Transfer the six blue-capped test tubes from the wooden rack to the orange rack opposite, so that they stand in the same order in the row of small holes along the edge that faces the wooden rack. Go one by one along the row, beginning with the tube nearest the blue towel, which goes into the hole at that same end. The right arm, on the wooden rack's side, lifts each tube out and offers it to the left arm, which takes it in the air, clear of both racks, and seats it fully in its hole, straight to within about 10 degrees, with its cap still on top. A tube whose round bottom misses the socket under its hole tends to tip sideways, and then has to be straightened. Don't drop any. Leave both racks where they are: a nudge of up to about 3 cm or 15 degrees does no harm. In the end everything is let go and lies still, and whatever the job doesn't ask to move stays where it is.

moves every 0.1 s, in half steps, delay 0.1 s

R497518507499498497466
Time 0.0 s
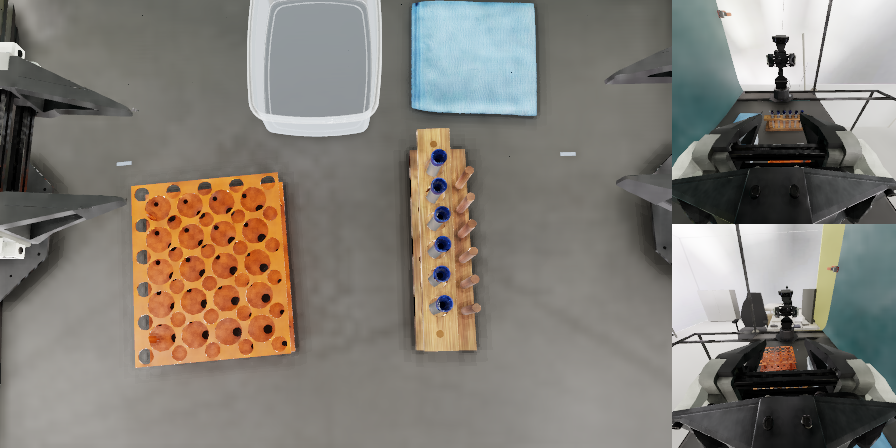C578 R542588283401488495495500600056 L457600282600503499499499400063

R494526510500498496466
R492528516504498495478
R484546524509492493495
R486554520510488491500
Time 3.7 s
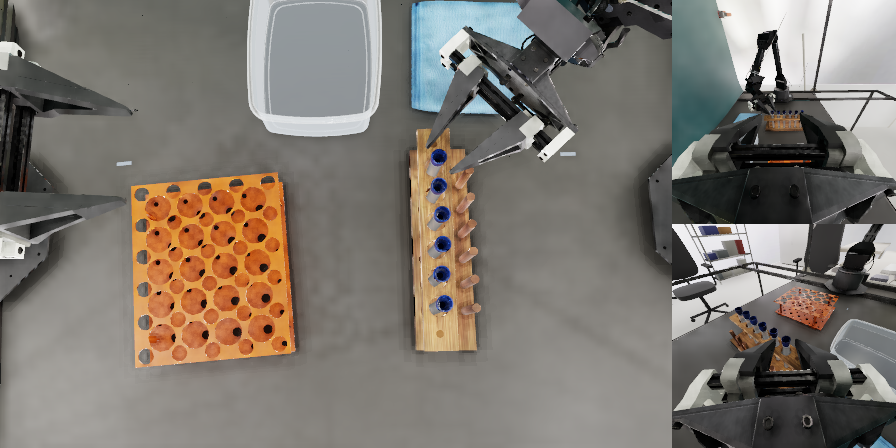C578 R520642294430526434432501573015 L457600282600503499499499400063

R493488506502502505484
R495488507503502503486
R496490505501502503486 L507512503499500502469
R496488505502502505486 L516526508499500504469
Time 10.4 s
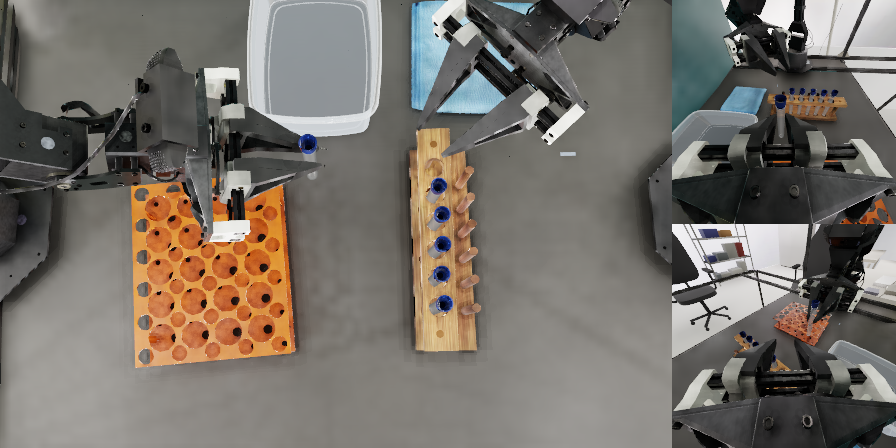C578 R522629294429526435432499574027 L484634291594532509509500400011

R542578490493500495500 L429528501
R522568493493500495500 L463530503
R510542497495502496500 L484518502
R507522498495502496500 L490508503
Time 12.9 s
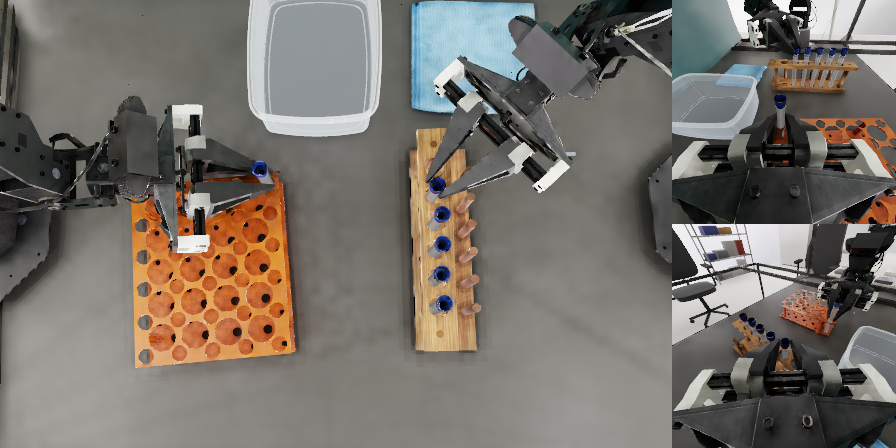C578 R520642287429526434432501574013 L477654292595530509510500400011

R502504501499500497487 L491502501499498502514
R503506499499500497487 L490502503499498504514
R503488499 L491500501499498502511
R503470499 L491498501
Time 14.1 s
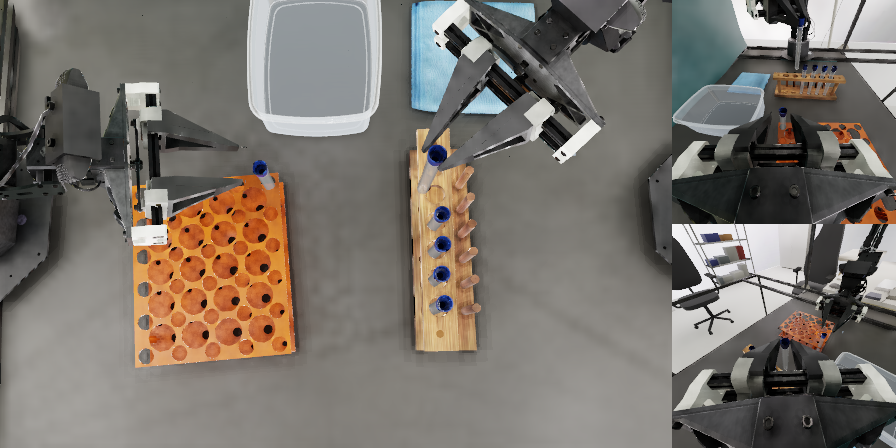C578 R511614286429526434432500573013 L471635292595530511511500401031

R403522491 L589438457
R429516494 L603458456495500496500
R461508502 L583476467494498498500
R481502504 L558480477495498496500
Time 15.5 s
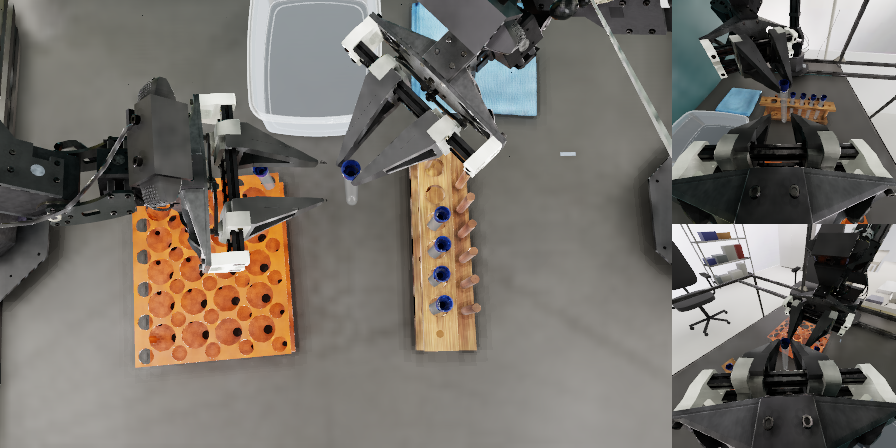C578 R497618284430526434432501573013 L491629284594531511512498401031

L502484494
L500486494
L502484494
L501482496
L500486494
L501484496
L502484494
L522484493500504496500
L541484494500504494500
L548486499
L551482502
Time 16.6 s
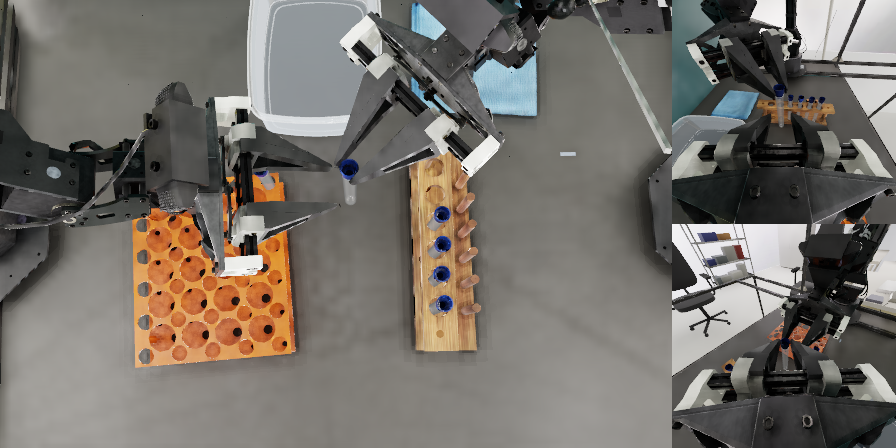C578 R497618285429526434432501573013 L496629283595531509509499400031

L532480506498500495468
L515480506498500495468
L505482504499500497482
L504482501499500497489
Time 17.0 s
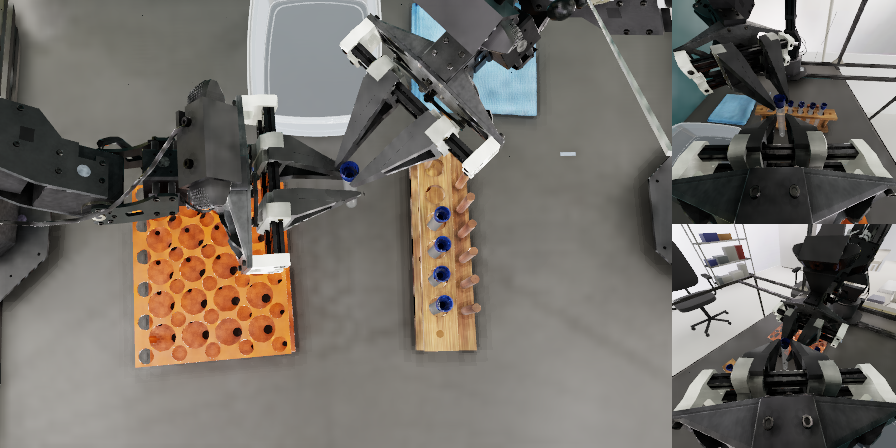C578 R497618284430526434432502573013 L500629283595530508509499400012

L504480501500500496489
L504482501500500496489
R499498502501500503515 L503480503
R499498502499500502515 L504480501
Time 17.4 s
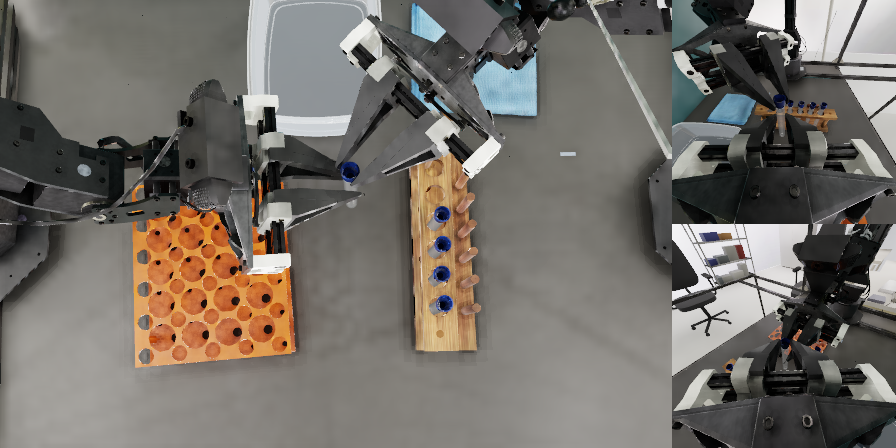C578 R497618284430526434431502573015 L500629283595531508509499400012

R499498502499500502512 L504482501
L501482503
R519506512500500500500 L501480503
R533510525499500497500 L501482503
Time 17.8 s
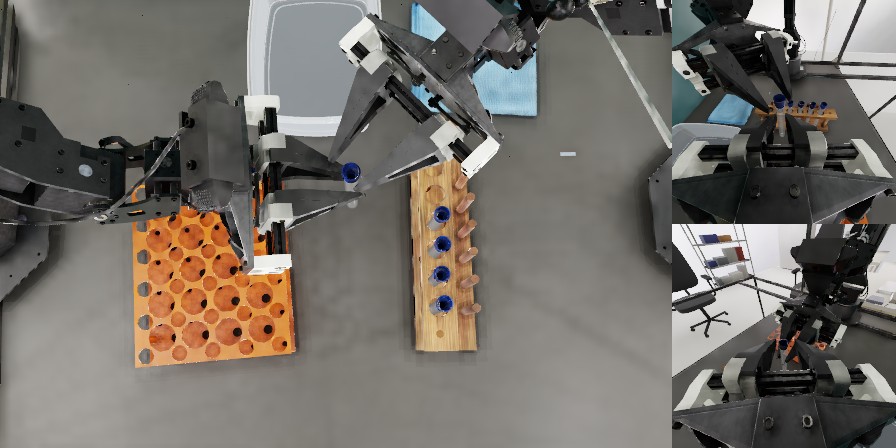C578 R497617284429525434432501573027 L500629283595531508509499400012

R573528521 L484488498
R603540509 L467500496498500499490
R624550489 L431510495
R633558478 L404510493
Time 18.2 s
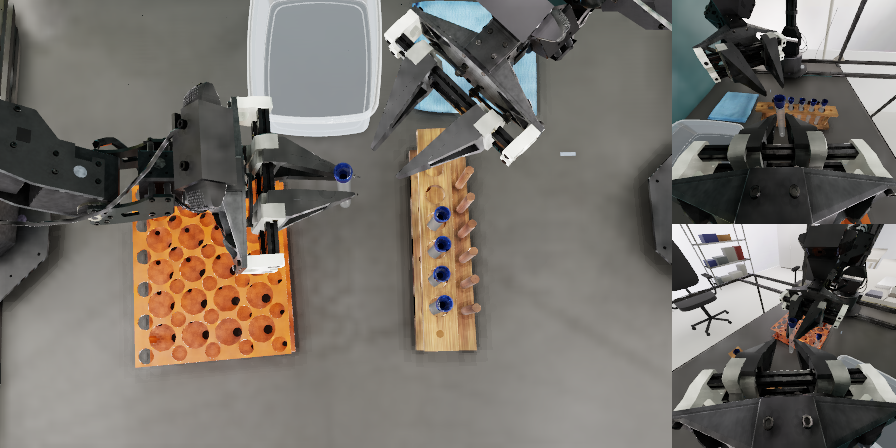C578 R512624288429526435433502574027 L495631284594532509509500400012

R607574477 L394516492499502497490
R578586481 L393524494
R544578485 L427530494
R524566488496498494500 L461534496
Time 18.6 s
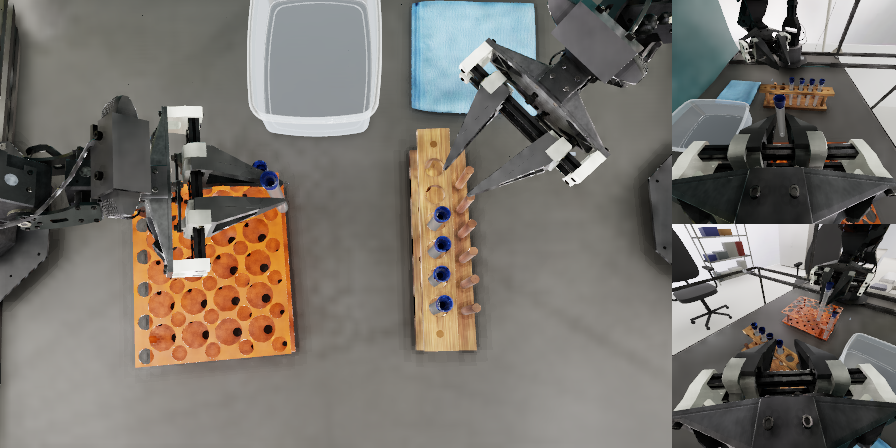C578 R525636286429526435433500574027 L479636283595531509509500400012

R514540490495498496500 L485518494
R512524490 L491508495
R512512492 L493500495
R512508492 L493500495
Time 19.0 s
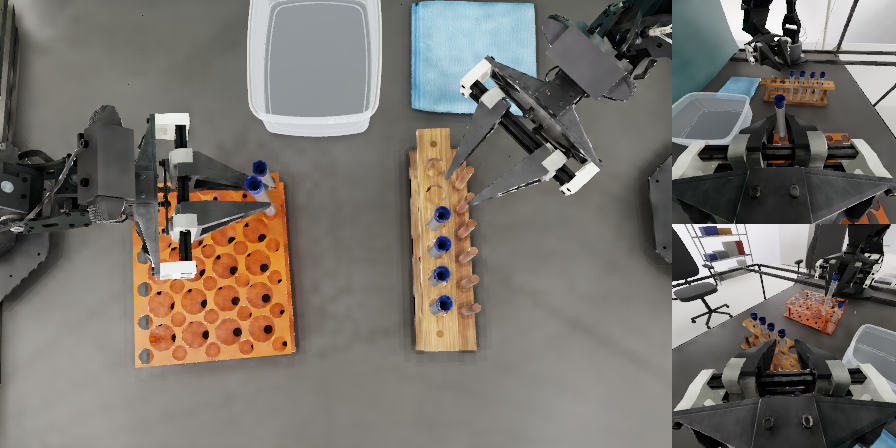C578 R525640286429526435433501574027 L478639283595531509509500400012

R512508492 L493500495
R512508492 L493498495
R512508490 L493500495
R512508492 L493500495
R512508492 L495498496
R512508490 L493498495
R512508492 L495496496
R512508492 L493500495
R512508492 L493498495
R507514481 L493510497502500501490
R504522472499494497500 L491518495505500504490
R493520463499494497500 L491540496
R482514459501494498500 L491552496
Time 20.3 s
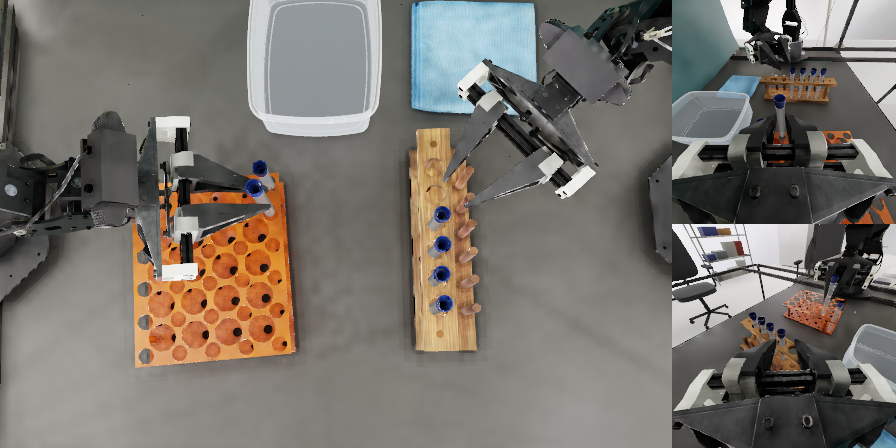C578 R524641284429526435433500574027 L477644283594532510509503400012

R480510462 L493560497
R484508468 L493562497
R492506482500496500473 L492546499
R501506487499496497473 L492532499
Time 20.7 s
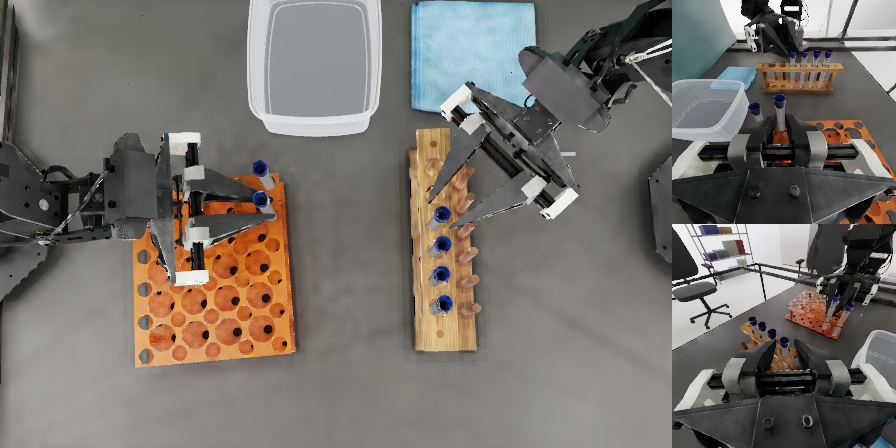C578 R520642280429526434432500574015 L477653283594533510509503400012

R504506491499496497485 L491516501
R505504493501496498486 L491506501
R505506491499496497486 L491504501497500501514
R506506490 L491502501497498501514
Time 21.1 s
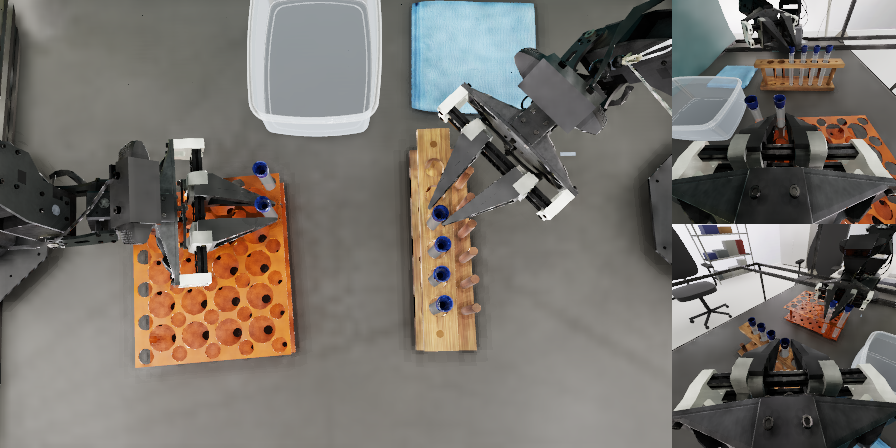C578 R520642280429526435432500574014 L477654283595531509508503400013

R506486490 L491504501497498501511
R505470491 L491502501
R505432491 L477496498
R506404490 L464490493
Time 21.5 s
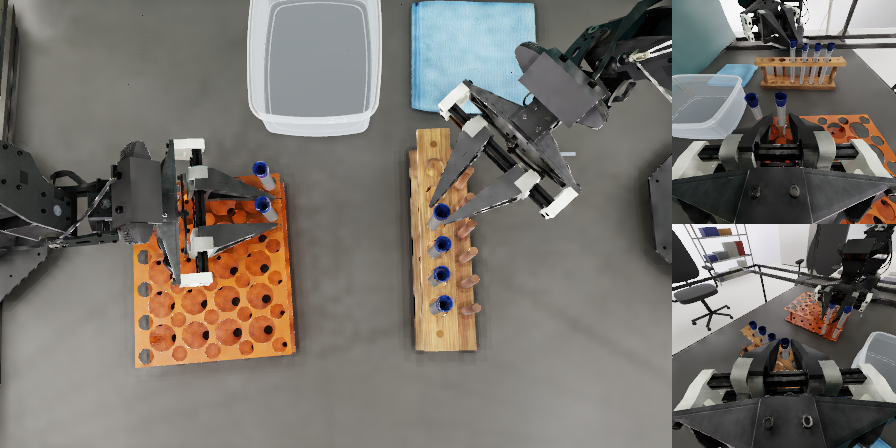C578 R520634280429526434433503574014 L476655283594532510510503401024

R508390490503496503490 L456462492
R508388490505496504490 L454436491
R475414486504494501490 L472402494499502497507
R444440483504494501490 L491376495497502497507
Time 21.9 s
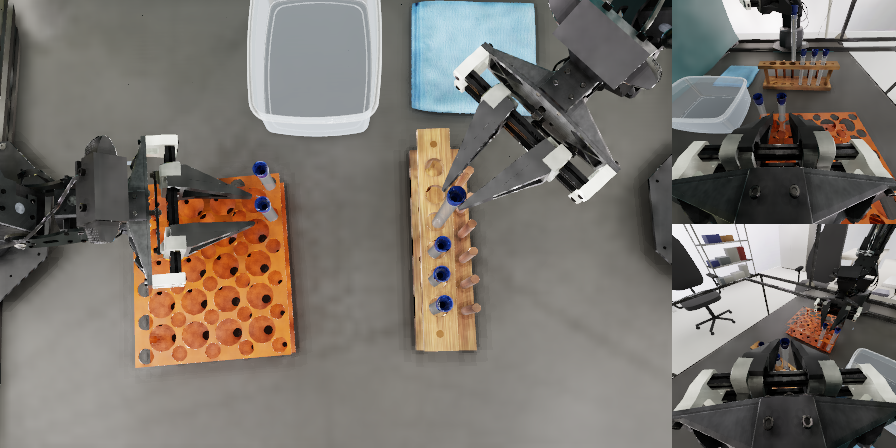C578 R519618280429525434433501574014 L471646282594532510509504401027

R410482477 L529386485495502496500
R391512478 L561402474493500495500
R409522480 L586436464493500495500
R433520485 L599458459491500495500
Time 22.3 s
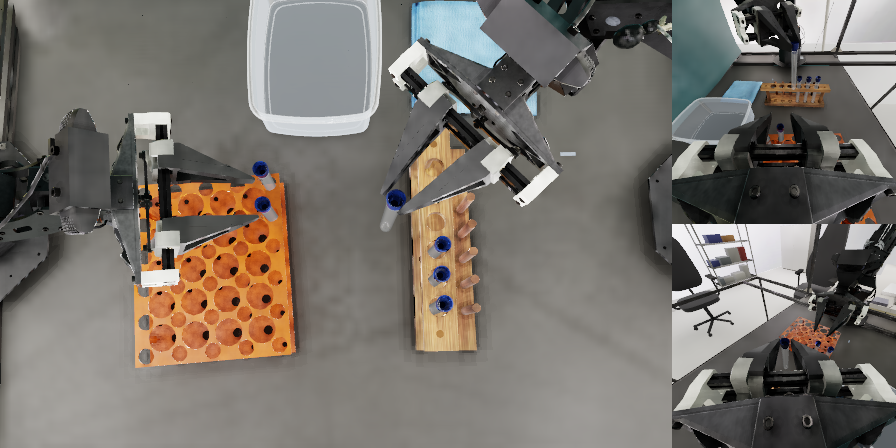C578 R503616276430525433431501573014 L479630280595530510510502400031

R464508493 L583476467493500497500
R486504497 L559480475
R498502495 L529484485
R498502495 L512484490
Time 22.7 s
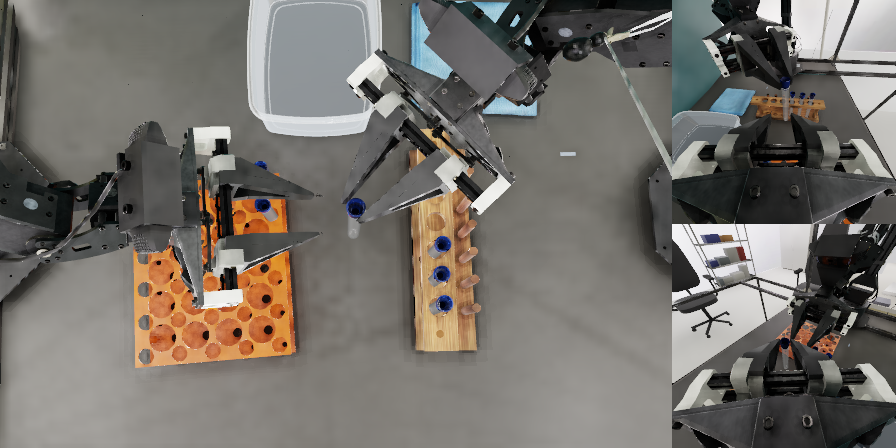C578 R499617276430525434432501573014 L491629276595531510511500401031

R500502496 L503486493
R500502496 L503484493
R500502494 L502484494
R500502496 L502486494
R500500494 L502486494
R501502492 L502486494
R500502494 L500484494
R500500494 L501484492
R502500494 L500484494
R502502494 L500484494
R502504494 L500484494
R502500494 L500486494
R502502494 L500484494
R502500494 L500484494
R503502493 L500484494
R501500492 L500486494
R502500494 L520484493498502495500
R502502494 L541482492495504496500
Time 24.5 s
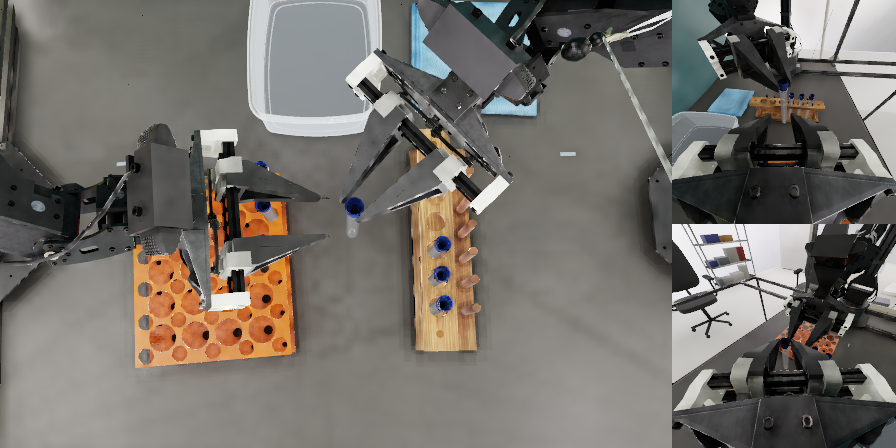C578 R498617276430525434432501573014 L492629275595531510510500401031

R500500494 L550482498495502496500
R502500494 L552480503
R502502494 L534482507497500497469
R502500494 L516482504497500497469
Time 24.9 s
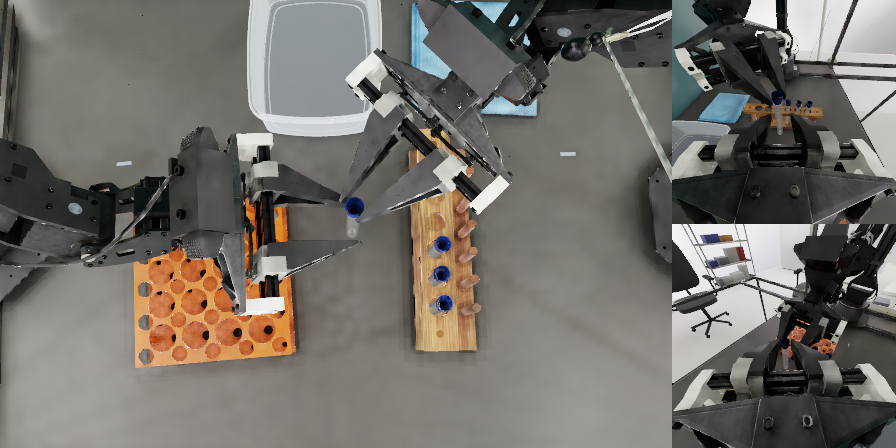C578 R498617276430525434432501573014 L500628275595531508509498400017

R502502494 L505482504499500497483
L504482500500500496488
L503482499500500496488
L503480499500500496488
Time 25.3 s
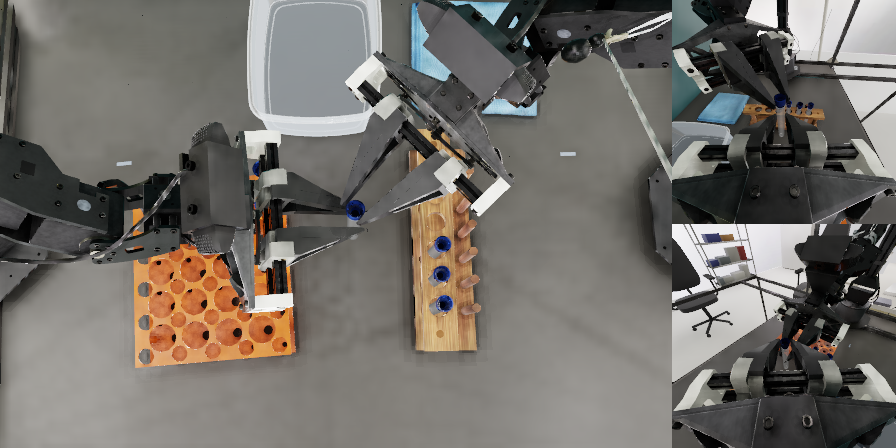C578 R498617276430526433431501572014 L500629275595531508509498400012

R501500498502500501514 L503480499
R501498498500500500514 L503480499
R501500498500500500512 L503482499
L503482499
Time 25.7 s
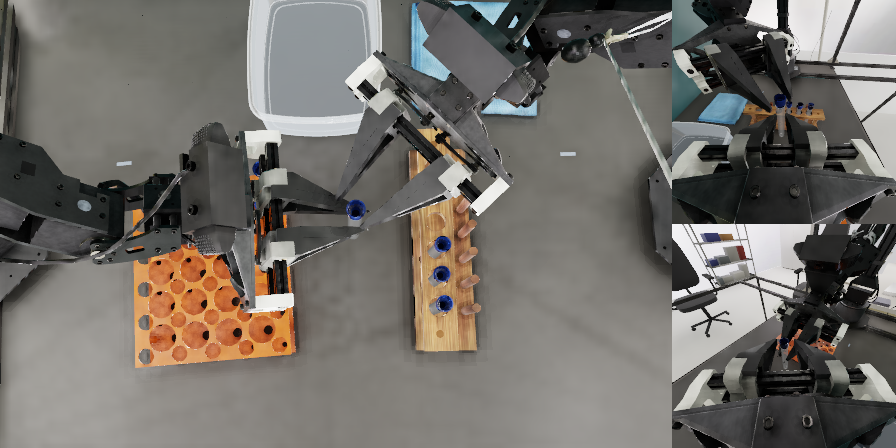C578 R498617276430526434431501573027 L501629275595531508509498400012

R513500511 L503480499
R525500524 L503480499
R564520522 L484490496
R599538516 L466500493499502497490
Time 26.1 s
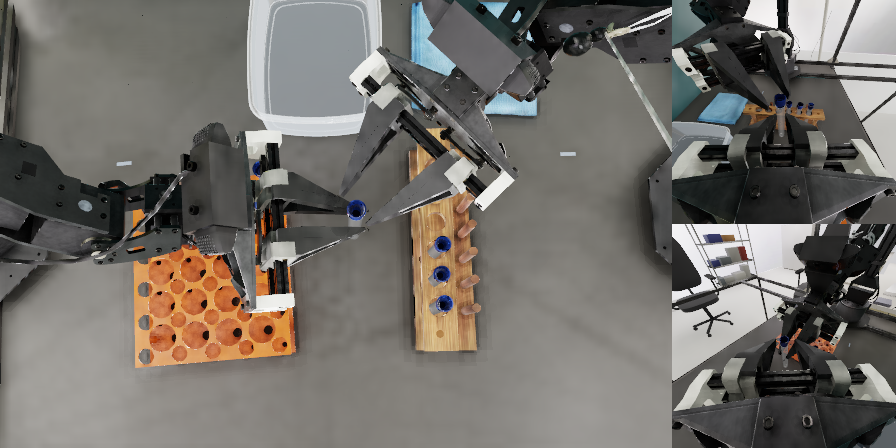C578 R502618278430525433431501572027 L500629275595531509510498400012

R620552499501502498500 L433510491
R627562486 L408508488501502496490
R600576485 L398516487
R571586487 L398524491
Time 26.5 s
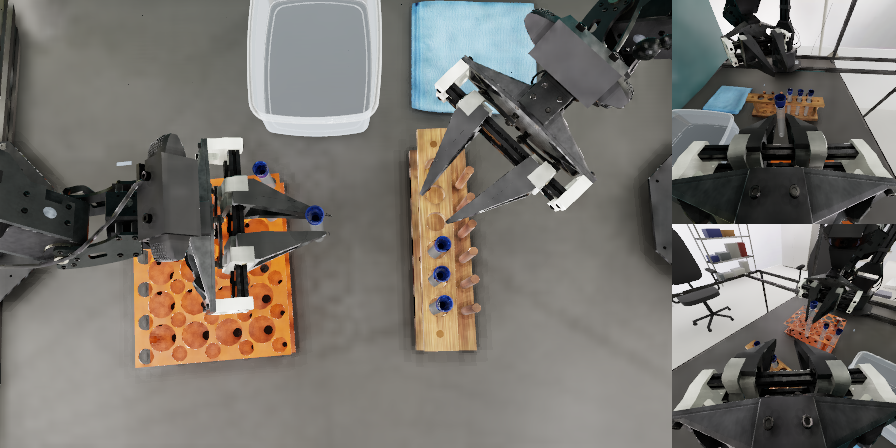C578 R522630278429526434432498573027 L485634274594532509509500400012

R540578490496500494500 L429530494
R522566493494500493500 L461532496
R513542494496500494500 L481520499
R510524495496500494500 L490508498
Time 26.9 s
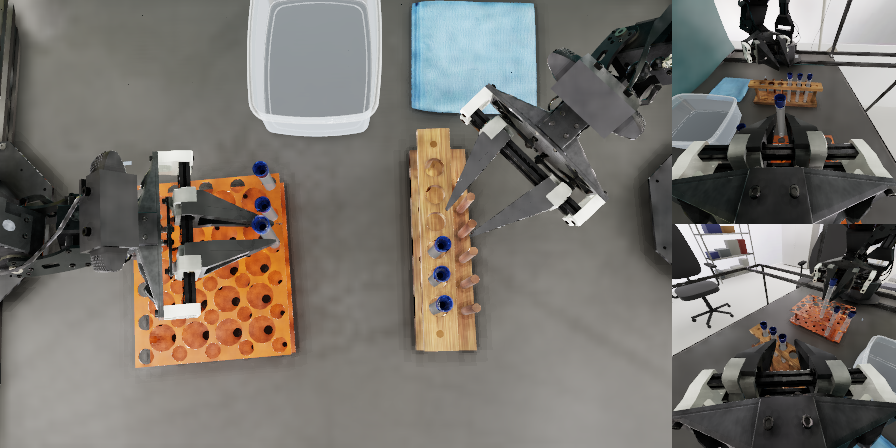C578 R525638278429526434432499573027 L479639274595531509510500400012

R510514495 L495500496
R511512494 L495500496
R513510494 L494498498
R512510496 L494498498
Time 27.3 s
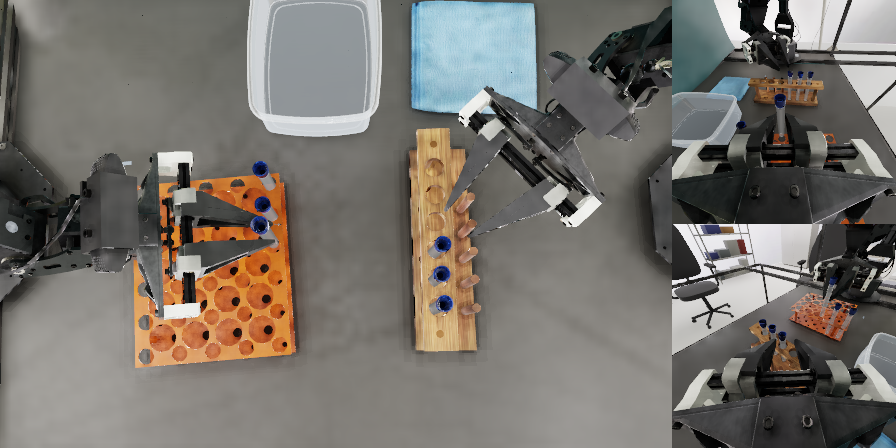C578 R525639278429526434432499573027 L479639274595531509509500400012

R510512495 L494498498
R511510494 L495496496
R513510494 L493498495
R511510494 L493498497
R510510495 L494498498
R513510494 L493498495
R510510495 L494496498
R511510494 L494498498
R510510495 L493498495
R511510494 L493498495
R510510495 L493498497
R513508494 L493498497
R513510494 L493498497
R508508495 L495498496
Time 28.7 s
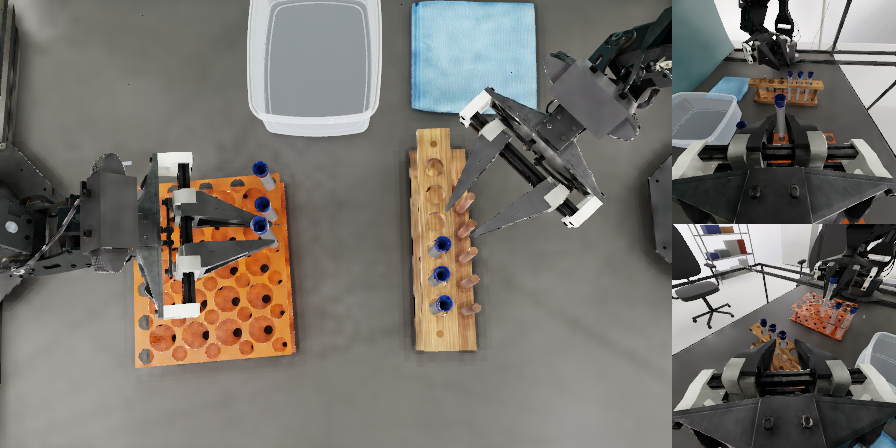C578 R525639278429526434432500573027 L479639274595531509509500400012

R508508497 L495498496
R508506495 L495496496
R508504497 L494496498
R508506495 L495496496
R508506497 L495496496
R508506497 L494498498
R508506497 L495496496
R508506497 L493498497
R506506496 L494496498
R506506496 L494496498
R505502498 L495496496
R505502498 L494498498
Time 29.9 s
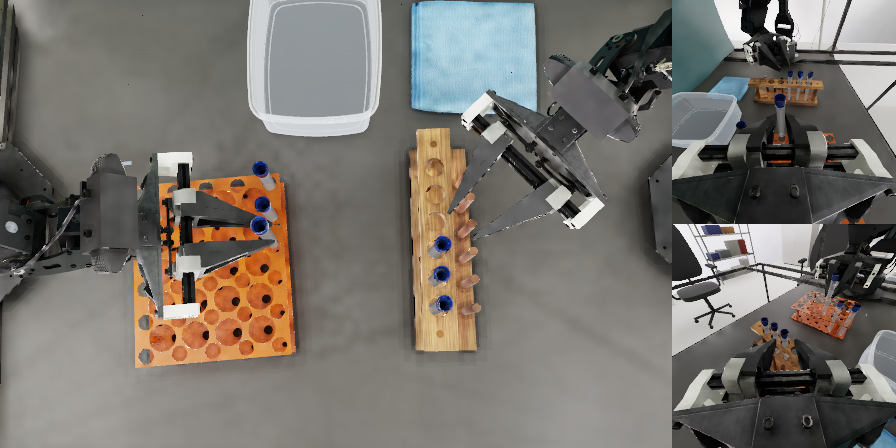C578 R526640277430527434432501573027 L479639274595530509509500400012

R503502499 L495496496
L494496498
R495508492 L491506496501502498490
R488512487501500503500 L487516495
R476512478 L488538493
R468508473 L492548493
R468502473 L493554495
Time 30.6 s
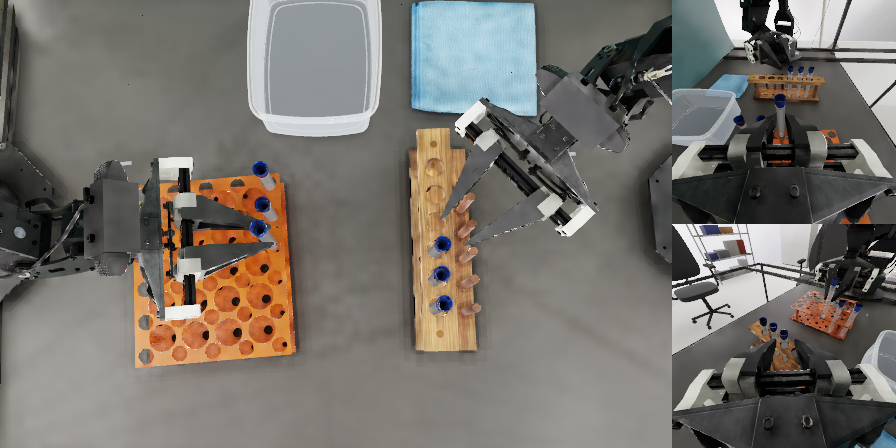C578 R522642274429526434432501573027 L478646274595530509510501400012

R473498477 L491556496
R482498487501500503472 L490542498
R490496494501500503472 L492528499
R494496498501500503485 L493512497
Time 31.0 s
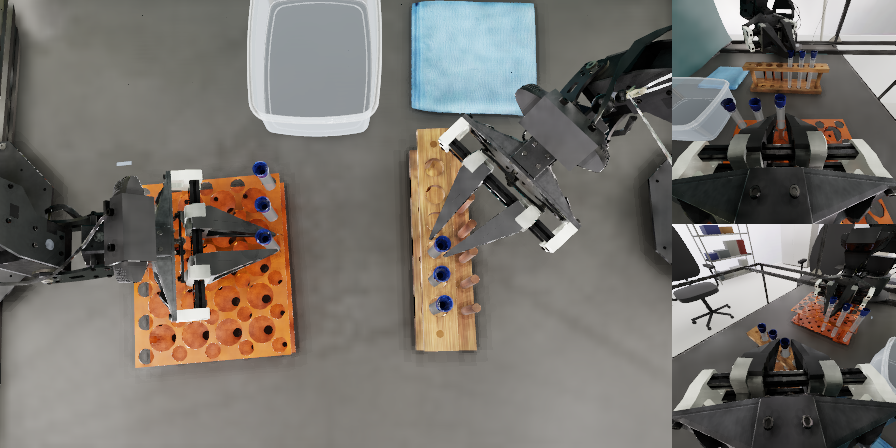C578 R520642272429526434432501574014 L478653274595530509509501400012

R494498498501500503486 L492504499
R495498496501498503486 L494500500500500500514
R497498497502498501486 L492498499500500500514
R497480497 L492498499498500499511
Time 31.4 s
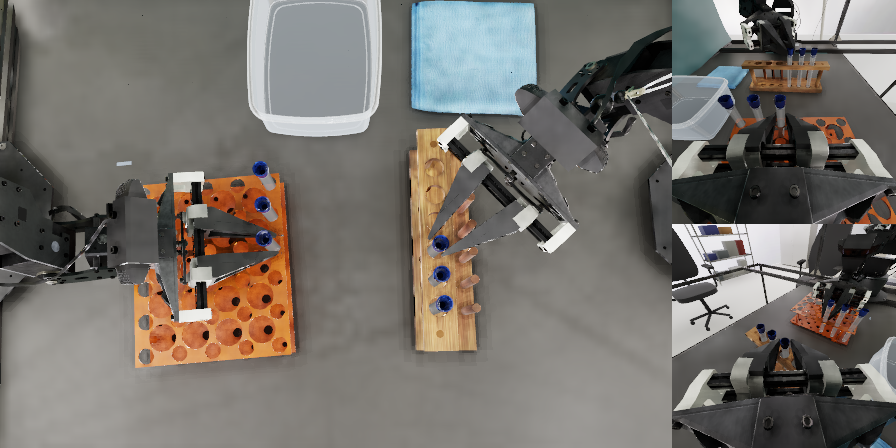C578 R520642272429526435433500574014 L478654274595530509509502400023

R497462497 L493498497
R497426497 L478494496
R497398497 L465490495
R497380497504498506490 L455464494
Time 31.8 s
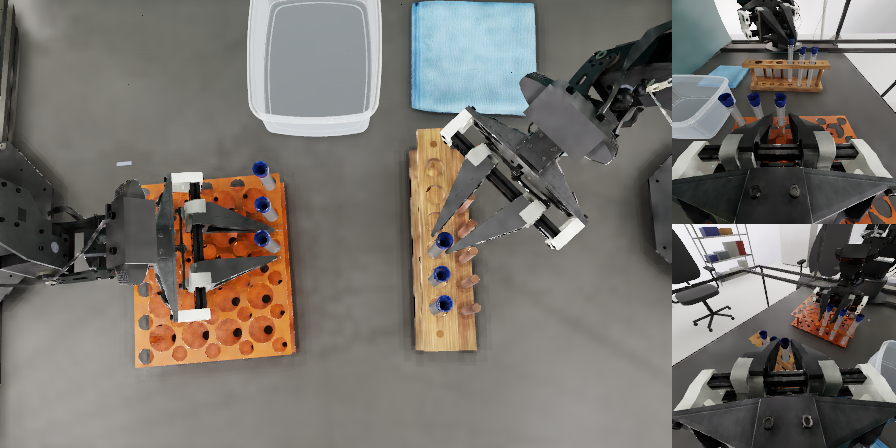C578 R520633272429526435433502574014 L476654274595530509509502400024

R497378497504498506490 L453438493
R469402490504498506490 L471402491497502497507
R439424487504498506490 L490378492497502497507
R405468479 L528386489494500498500
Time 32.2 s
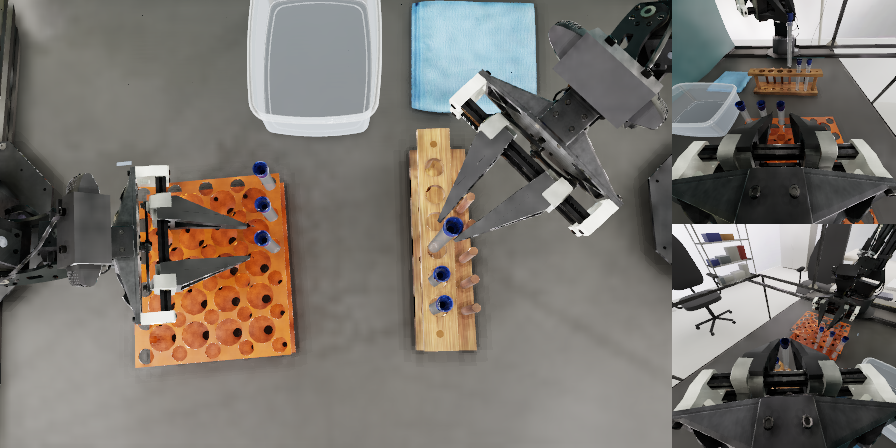C578 R514615271429526434432500573014 L472638273595529509509503400030

R385500475 L558400482491500496500
R401510479 L586434477492500499500
R427504485 L601456476494498498500
R458494493 L584476483
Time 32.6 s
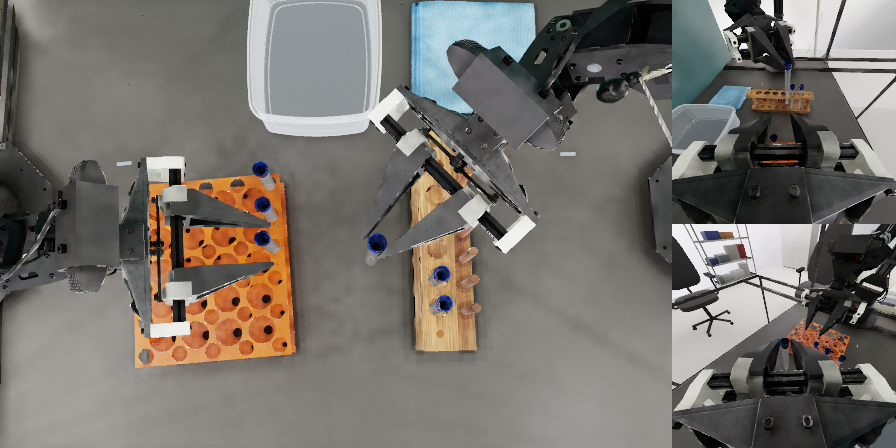C578 R500618268430527434432501573014 L486628268595530508509500400031

R478488496 L559480486
R489486496 L530484494
R493486497 L513484501
R493484497 L505486504
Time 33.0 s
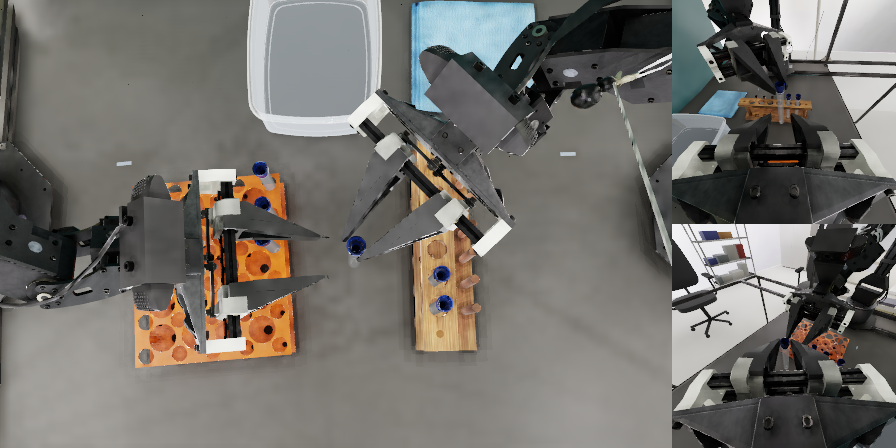C578 R498618268430527434432501573014 L491628266595530508509500400031

R493486495 L503484503
R493486497 L503484503
R493486495 L502484501
R493488495 L503486503
R493488495 L503484503
R493486497 L503484503
R493486497 L503484503
R493488495 L501486503
R493486495 L502486501
R493486497 L503484503
R493486497 L502486501
R493486495 L503482503
R493486495 L522486504497500497500
R493486495 L540488507
R493486495 L550488508
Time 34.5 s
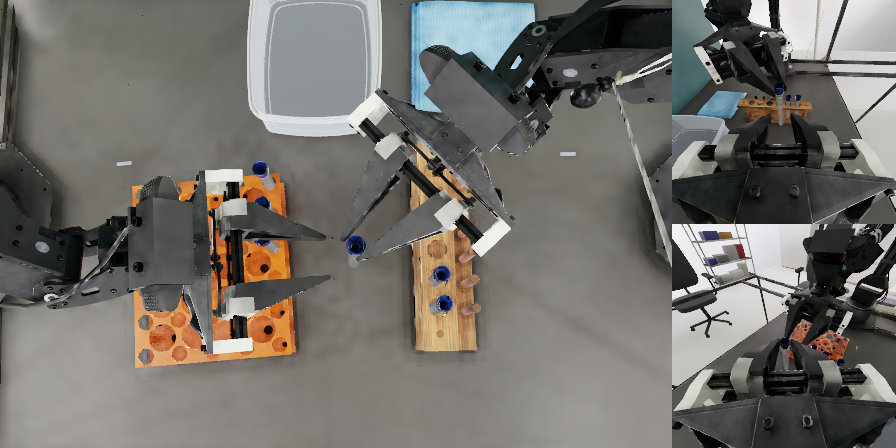C578 R498618268429526434432500573014 L496629267595530508509500400031

R494490498 L552484509
R496492499 L532484506497500497469
R498496499 L516482504495500496469
R500496500 L506482502497500497483
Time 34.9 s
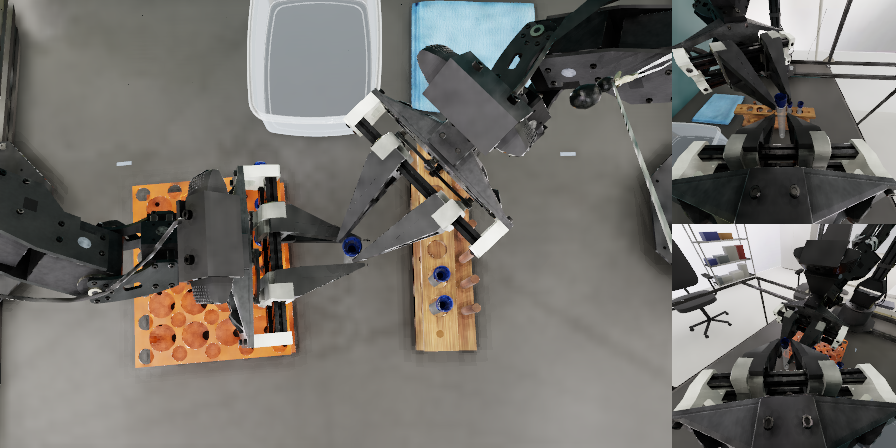C578 R498617268429526434432499573014 L501629267595531508509500400011

R498496499 L503482503498500495489
R498496499 L503480503498498495489
R497494501 L502482505498498495489
R499498504500502500514 L504480506
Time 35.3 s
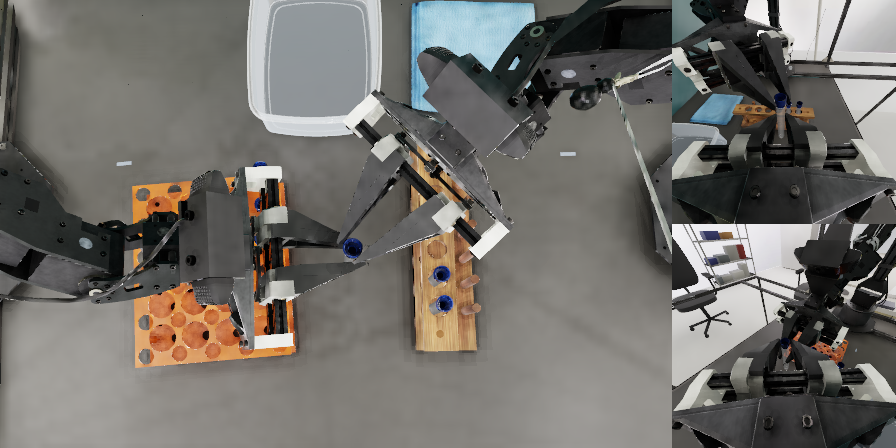C578 R498617267430526434432499573014 L501629267595531508508500400011

R499496502499500502514 L505480504
R499496502499500502512 L503480503
R499496502 L502480505
R514504514501502498500 L502480505
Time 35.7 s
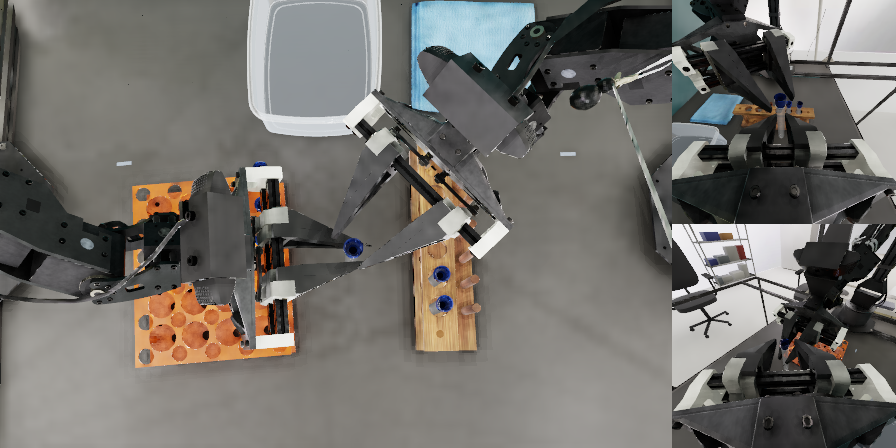C578 R498617267429526434431499573027 L501629267595531508509500400011

R531506527 L503480503
R567522526499502497500 L485488501499500497490
R597536522 L467498496
R616548504 L434504492
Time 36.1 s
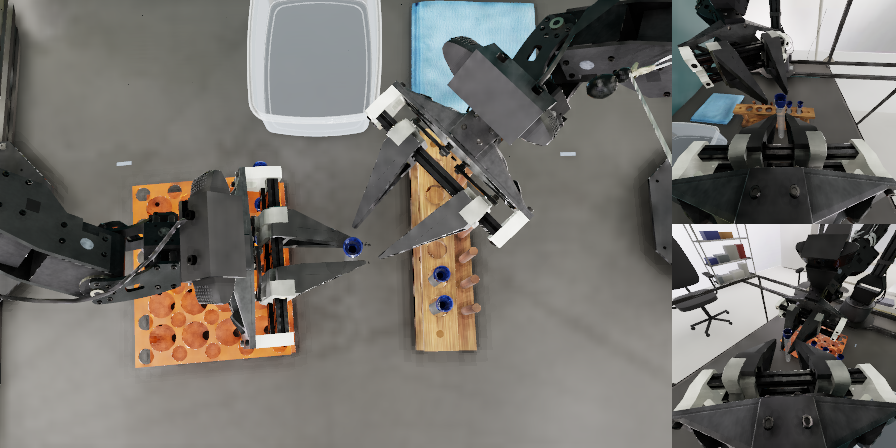C578 R507620271429526434432500573027 L499631268595531509509500400011

R625556492 L409506485499502497490
R598572490 L398512482
R567584493495502496500 L399520485
R536576496493502495500 L431528491
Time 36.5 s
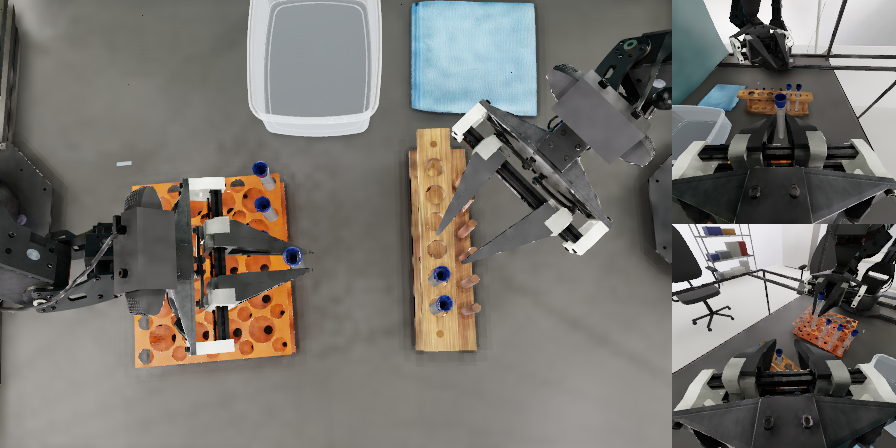C578 R523631269429526434431497573027 L483635266595531509509501400011

R520566499494502493500 L463528497
R511540500496502494500 L484514498
R510522502496502494500 L489506500
R510512502 L493500495
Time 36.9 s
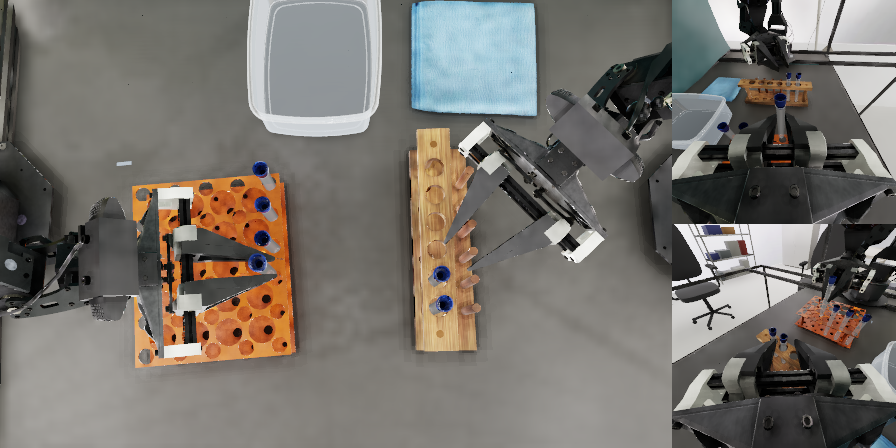C578 R524638269429526434432499573027 L479638265595530509510500400011

R511510500 L493500495
R508510501 L493500497
R511510500 L493498497
R509510499 L493498495
R509510499 L495496496
R511510500 L494498498
R509510499 L494498498
R509508499 L494498498
R511510498 L493498497
R511510500 L494498498
R509520493 L495508492
R508530486 L496516488
R493528478 L494536487
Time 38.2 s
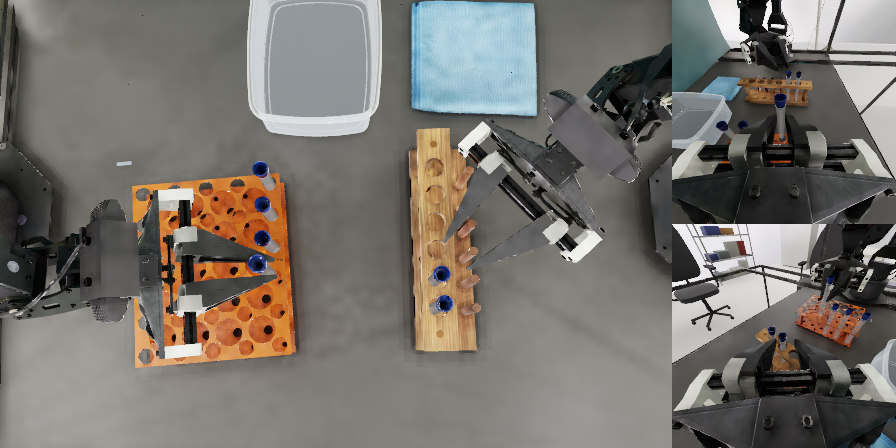C578 R524640269428526435433500574027 L479641265595531509510500400011

R483522472499498497500 L494548493
R481514471 L493558497
R481510476 L493560497
R490506488499498497473 L493544497
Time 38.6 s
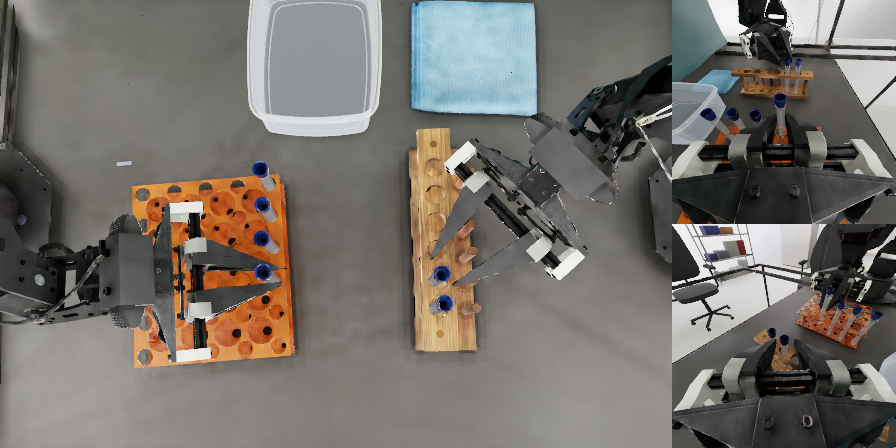C578 R520642265429526435433500574027 L479650264595531509510500400011

R498504495499498497473 L492532499
R502506501499500497485 L492514499
R503504499501500498487 L492504499
R503504499501500498487 L494498500498502499514
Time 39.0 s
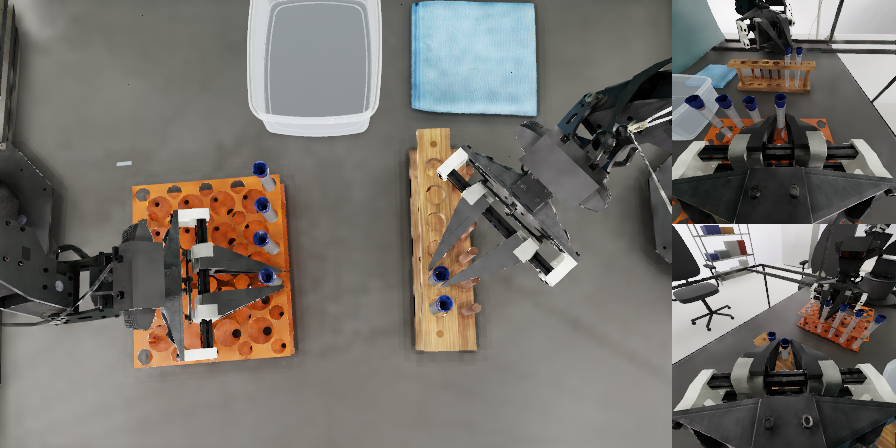C578 R519642265429526435432500574013 L479655264595530509509501400012

R503504499499500497487 L492498499498502499514
R505488498 L492498499497502501511
R505470498 L493496502
R505432498 L477492500
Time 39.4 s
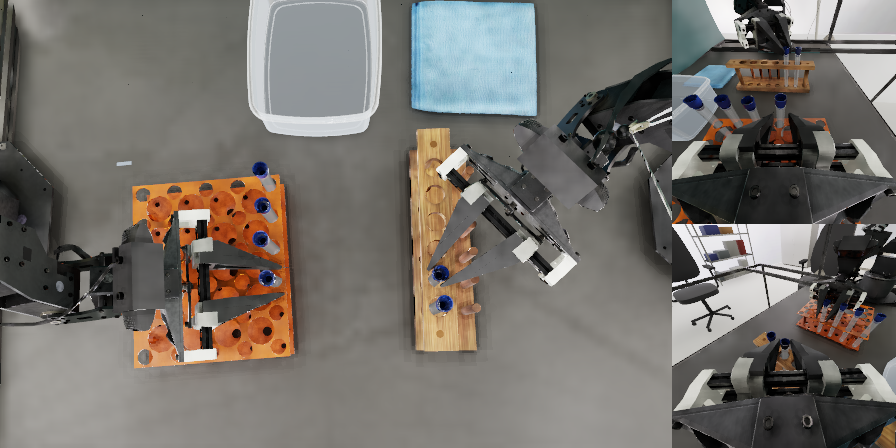C578 R519640265429526435433502574013 L479655264595530508508501400023

R505406498 L458486499
R504390500 L455446496
R505388498 L459408495
R476412491505498504490 L486372491495502496508
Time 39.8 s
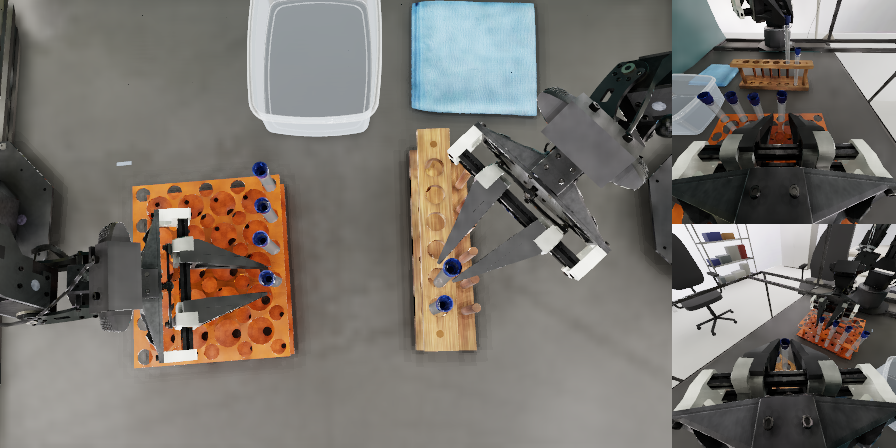C578 R520622264429526434432503574013 L474648264595530509509501400023

R447434486505498504490 L511356489493500495508
R414478478 L562388479491500496505
R394512475 L601424470491500496500
R410522478 L598458479493498497500
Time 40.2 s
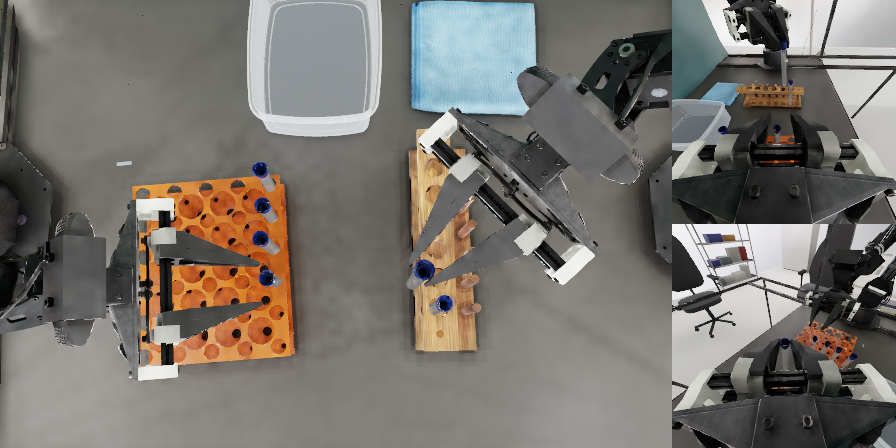C578 R507615261429526434432500573013 L482630259595530507507500400031

R435516486 L574472485
R465506495 L540480492
R485504501 L519482496
R494500500 L506486500
